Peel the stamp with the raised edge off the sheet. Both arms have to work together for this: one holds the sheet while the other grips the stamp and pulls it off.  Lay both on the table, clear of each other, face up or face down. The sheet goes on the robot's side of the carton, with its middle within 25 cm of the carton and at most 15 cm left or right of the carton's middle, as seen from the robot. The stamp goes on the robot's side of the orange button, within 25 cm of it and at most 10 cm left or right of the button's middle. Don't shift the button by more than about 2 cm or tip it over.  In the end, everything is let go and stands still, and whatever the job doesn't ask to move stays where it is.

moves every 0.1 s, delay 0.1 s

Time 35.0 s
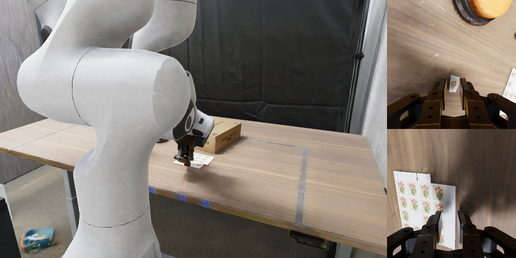C520 R493604459508591541460541418020e480456395 L447604491558581501581442502016e369462452

R497495493 L494491499
R493489487 L488484499
R494471488 L485468498
R496454492 L484454497
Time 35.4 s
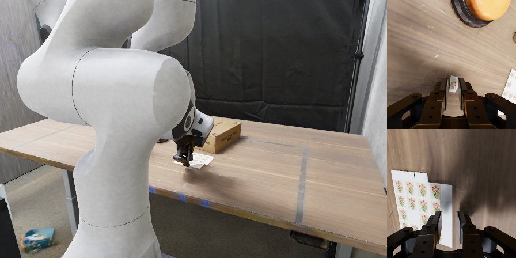C520 R492603457508591540460540417020e480454393 L446603492558581502581442501014e368460450

R500439497 L486440494
R503430499 L487432491
R504445497 L489448488
R505465494 L490467486497501500500
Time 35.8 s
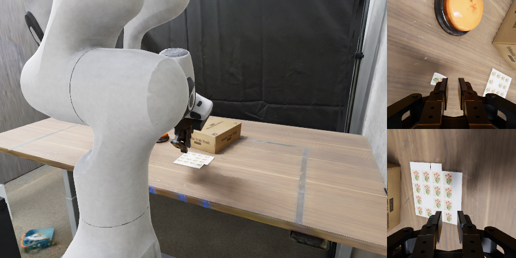C520 R491586458507591541460540417020e474446377 L444585495559581504581441500014e365451438

R502484493 L491486485496501501500
R497496496 L493498486495501501500
R496501499 L495502489495501500500
R497501501 L497501491496501500500
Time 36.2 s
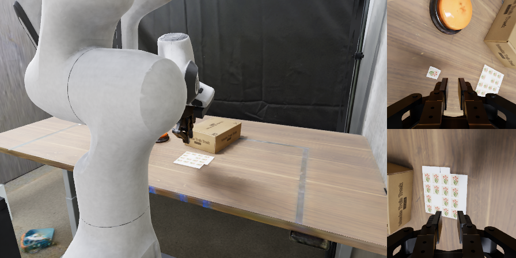C520 R492582456509591540460540418020e471442369 L443582492558581504581442501014e365447430

R499500502 L498500494497501500500
L499498497
L499498499
L500498500
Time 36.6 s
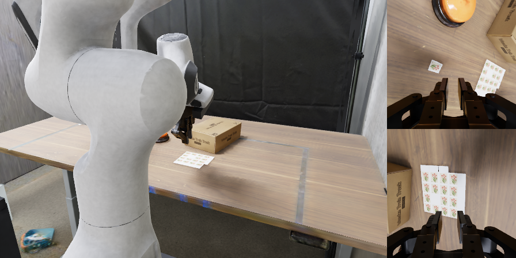C520 R492582456508591540460540418020e471442369 L442582491558581501581442502014e364447430

hold
hold
hold
hold
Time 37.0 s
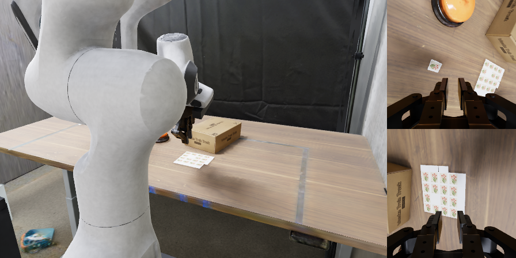C520 R492582456508591540460540418020e471442369 L442582491558581501581442502014e364447429

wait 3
L505508501500500508486
L510516502500499516486
L516523503500498522489
L520526504500497523500
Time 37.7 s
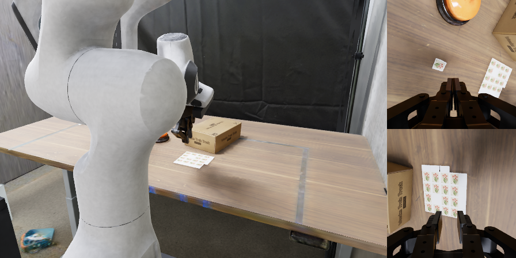C520 R492582456509591541460540418020e471442369 L442584490547588499588453501002e366447429

L520523505501497517500
L521524509502496517500
L522526512502496519499
L524529512502496522499
